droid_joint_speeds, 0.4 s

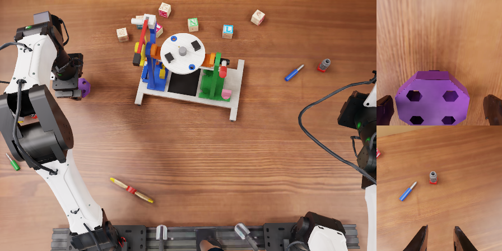R joints -18 55 49 -32 0 0, 297 -343 237, 75 -23 -62, -30 -96 0, 23. L joints 14 130 106 -64 -1 -78, 428 359 46, 2 1 -100, 100 3 2, 80. Camera 37 35 886, 30 0 -95, -1 -100 -1

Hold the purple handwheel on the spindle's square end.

[0.00, 0.00, 0.00, 0.00, 0.00, 0.00, 0.77, 0.00, 0.00, 0.00, 0.00, 0.00, 0.00, 0.14]
